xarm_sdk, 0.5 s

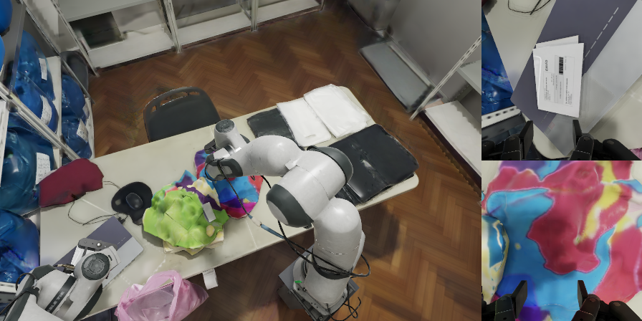R 550 -321 112, 0 -1 -100, 5 -100 1, 62. L 517 362 165, 37 38 -85, -60 -60 -53, 50. Camera 65 -8 1217, 39 -31 -87, -62 -79 0
right.set_servo_cartesian([549.8, -320.7, 111.9, 179.4, 0.2, 3.1])
right.set_gripper_position(595)
left.set_servo_cartesian([517.5, 362.0, 165.3, -147.9, 0.0, -44.8])
left.set_gripper_position(472)

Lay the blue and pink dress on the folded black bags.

right.set_servo_cartesian([560.1, -332.2, 84.2, 180.0, 0.1, 3.8])
right.set_gripper_position(593)
left.set_servo_cartesian([517.5, 361.9, 165.3, -147.9, 0.0, -44.8])
left.set_gripper_position(476)
